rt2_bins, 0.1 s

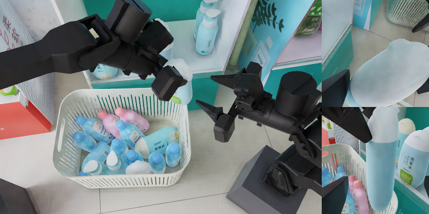R 186 -206 365, 60 76 -25, 79 -61 5, 70. L 236 -132 381, 11 -74 -66, -90 -36 25, 68. Camera -112 -63 887, 46 -5 -89, -11 -99 0

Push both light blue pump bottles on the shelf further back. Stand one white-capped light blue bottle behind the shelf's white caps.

0 128 128 128 129 129 128 48 128 128 128 128 128 128 85
